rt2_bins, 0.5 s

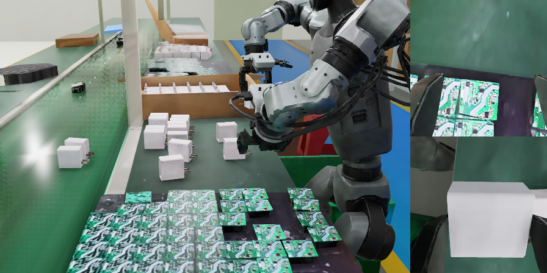R 178 -136 124, -7 21 -98, 95 30 -1, 50. L 167 219 110, 17 -69 -70, -97 -26 1, 62. Camera 181 985 404, 11 -94 -33, -99 -12 0

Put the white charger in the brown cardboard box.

0 137 64 136 139 130 28 133 128 128 128 128 128 128 60
